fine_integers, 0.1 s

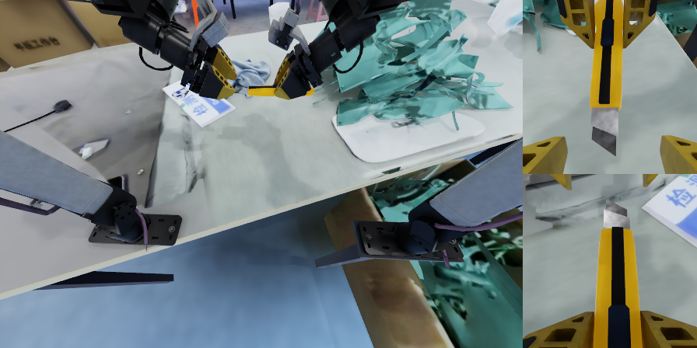R 290 -18 183, -3 75 -66, 100 2 -1, 27. L 283 92 200, 2 -81 -58, -100 -4 2, 57. Camera -87 1 415, 52 4 -85, 4 -100 -2
29007,-1821,18331,-16904,-17237,-7591,2749,28268,9189,20025,16890,-16122,8505,5672

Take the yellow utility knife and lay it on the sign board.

28801,-1719,18321,-16834,-17225,-7511,0,28263,9184,20037,16887,-16125,8508,5622
